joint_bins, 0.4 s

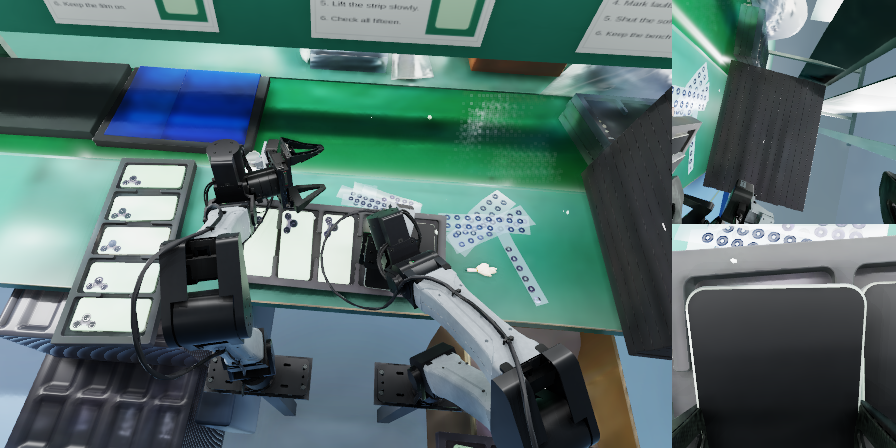R joints 29 62 32 -23 15 27, 268 -75 87, 63 5 -77, -3 -100 -9, 70. L joints 12 86 42 31 75 -89, 360 78 220, 44 -90 -6, 22 4 97, 97. Camera -126 16 832, 51 2 -86, 7 -100 1

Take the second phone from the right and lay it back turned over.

129 142 133 129 129 128 154 128 128 128 128 128 128 254
